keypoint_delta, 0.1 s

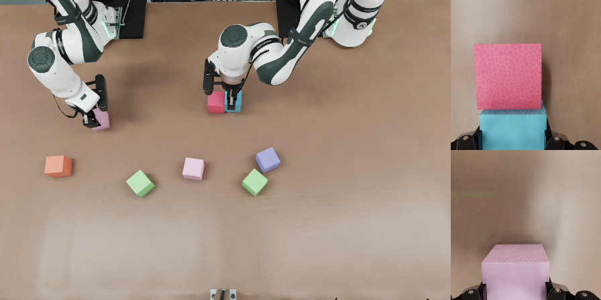R -486 994 476, -1 100 0, 22 0 -98, 55. L 12 987 543, -1 100 3, 7 -3 100, 59. Camera 1034, -1 94 33, 100 1 0

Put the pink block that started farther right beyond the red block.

R501496502509499461491499538 L499501501500502455505498534
